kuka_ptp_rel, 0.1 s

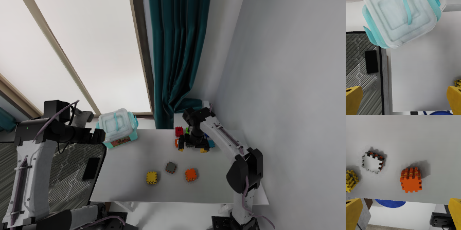R joints 30 113 110 -89 -9 29, 300 -107 174, -12 11 -99, 1 -99 -11, 94. L joints 12 76 98 -84 6 12, 274 352 320, 49 0 -87, -2 -100 -2, 94. Camera -56 -26 840, 67 3 -75, 4 -100 -1

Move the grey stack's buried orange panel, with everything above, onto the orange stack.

R: PTP_REL {A1 0.16, A2 0.88, A3 0.86, A4 -0.37, A5 -0.39, A6 0.17}
